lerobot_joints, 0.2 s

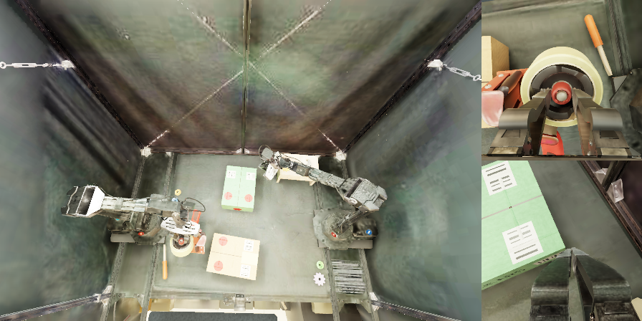R joints -44 4 30 47 18 -58, 296 -92 122, 31 63 -71, 90 -44 -1, 0. L joints -1 -23 38 -22 80 -77, -89 260 176, -37 9 -93, 18 98 3, 24. Camera -175 8 1137, 44 0 -90, 2 -100 1
{"right_j1.pos": -44.4, "right_j2.pos": 4.3, "right_j3.pos": 29.5, "right_j4.pos": 47.2, "right_j5.pos": 17.7, "right_j6.pos": -57.7, "right_grip.pos": 0, "left_j1.pos": -1.0, "left_j2.pos": -22.8, "left_j3.pos": 37.9, "left_j4.pos": -22.2, "left_j5.pos": 80.0, "left_j6.pos": -76.5, "left_grip.pos": 43}

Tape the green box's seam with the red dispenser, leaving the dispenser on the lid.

{"right_j1.pos": -44.4, "right_j2.pos": 4.3, "right_j3.pos": 29.5, "right_j4.pos": 47.2, "right_j5.pos": 17.7, "right_j6.pos": -57.7, "right_grip.pos": 0, "left_j1.pos": 6.2, "left_j2.pos": -20.6, "left_j3.pos": 32.7, "left_j4.pos": -21.6, "left_j5.pos": 83.1, "left_j6.pos": -71.3, "left_grip.pos": 0}
